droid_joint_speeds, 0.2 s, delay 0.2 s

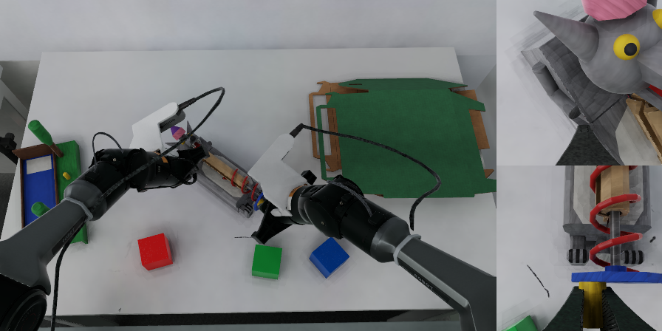R joints 42 92 -57 8 32 -16, 266 -26 106, 30 39 -87, 78 -62 -1, 13. L joints -22 95 -57 -21 29 -27, 346 123 77, 34 -29 -89, 31 -86 40, 0. Camera 4 -3 850, 42 1 -91, 0 -100 -1

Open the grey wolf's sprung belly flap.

[0.00, 0.00, 0.00, 0.00, 0.00, 0.00, 1.00, -0.07, 0.05, -0.05, 0.02, -0.01, -0.08, 1.00]
